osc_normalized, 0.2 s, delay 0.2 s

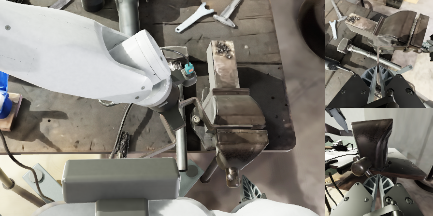R 154 -293 35, 98 16 -15, 16 -99 1, 0. L 288 -113 155, 16 -39 -91, -92 -39 0, 5. Camera -8 7 847, 39 -13 -91, -5 -99 12

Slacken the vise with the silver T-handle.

[0.004, 0.192, 0.062, 0.000, 0.000, 0.000, 1.00, 0.000, 0.000, 0.000, 0.000, 0.000, 0.000, 1.00]
